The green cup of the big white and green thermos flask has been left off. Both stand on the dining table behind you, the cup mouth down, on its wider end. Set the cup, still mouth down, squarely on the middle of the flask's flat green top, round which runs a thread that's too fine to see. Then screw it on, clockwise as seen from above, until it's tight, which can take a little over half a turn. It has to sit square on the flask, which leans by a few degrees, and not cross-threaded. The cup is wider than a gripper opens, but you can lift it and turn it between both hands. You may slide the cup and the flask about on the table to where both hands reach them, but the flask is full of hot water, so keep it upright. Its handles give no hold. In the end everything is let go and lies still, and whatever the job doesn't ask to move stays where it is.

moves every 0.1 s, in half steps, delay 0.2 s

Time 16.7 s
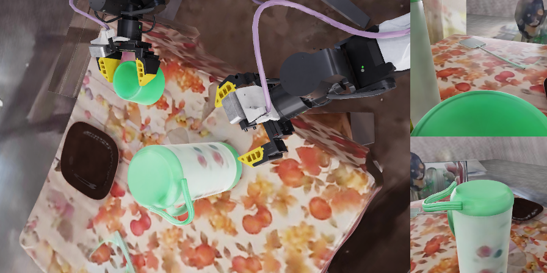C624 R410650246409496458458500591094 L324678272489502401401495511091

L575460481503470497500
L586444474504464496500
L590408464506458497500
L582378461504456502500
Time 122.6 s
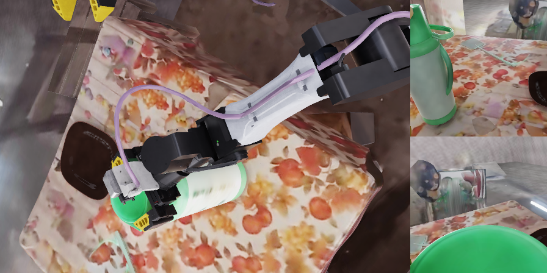C624 R362637214415495448448501585092 L328643302484512402401503516094

R496498510
R496498510
R496498510
R496498510
R496498510
R497498508
R497498508
R497498508
R497498508
R496498507
R496498507
R496498507
R497498506
R497498506
R497498506
R497498506
R497498506
R497498506
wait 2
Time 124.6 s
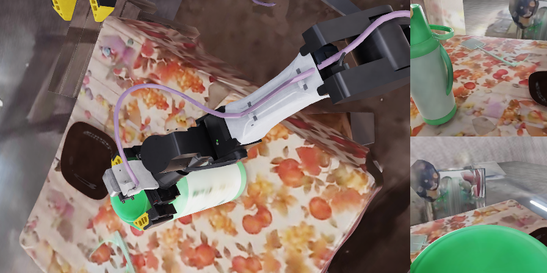C624 R362637214415495448448502585092 L328643302484512402401503516094

hold
R500500497
R502502493
R502502493
R503500494
R503500494
R503500494
R503502494
R503502494
R503502494
R503500494
R502502496
R503502494
R504502493
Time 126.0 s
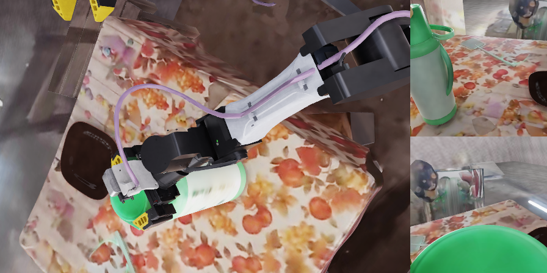C624 R362637215414495449449501586092 L328643302484512402401503516094

R504502490
R504504490
R504504490
R503504492
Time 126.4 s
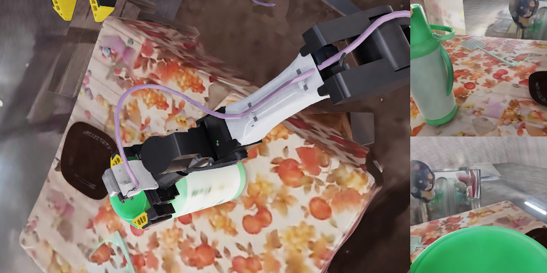C624 R361636215413495450450500587092 L328643302484512402401503516094

R504504493
R502502496497496497514
R499500501
R501488501
R501478501494494494500
R501464501493494493500
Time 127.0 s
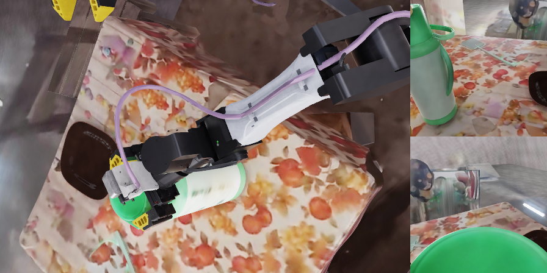C624 R361636215413494450451497587094 L328643302484512402401503516094

R503452503492494491500
R528450518489494494500
R556446533486494497500
R570448541483494500500
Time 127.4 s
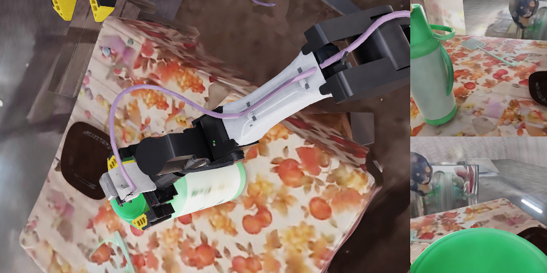C624 R361636215413498451451495587094 L328643302484512402401503516094

R581458542483492500500
R583480529484488498500
R582504505486482494500
R584510498487478493500
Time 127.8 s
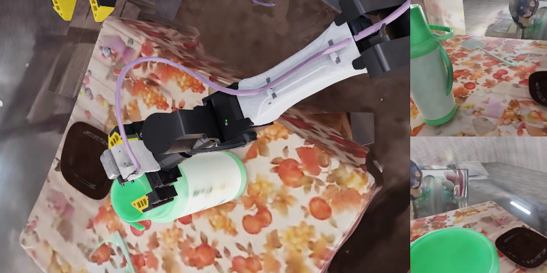C624 R370629227410495456457494590094 L328643302484512402401503516094

R582504499486478494500
R581500498486478497500
R561492486484476498500
R554494479484474498500
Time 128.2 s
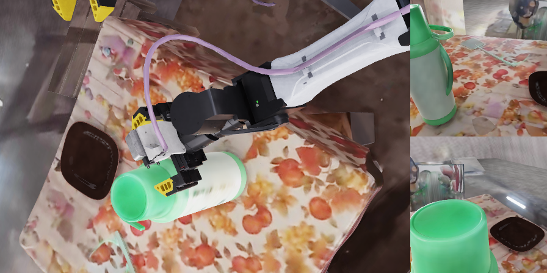C624 R382632236409497459459494591094 L328643302484512402401503516094

R547500474486474497500
R550506474486474494500
R547500471486474494500
R542496469485474495500
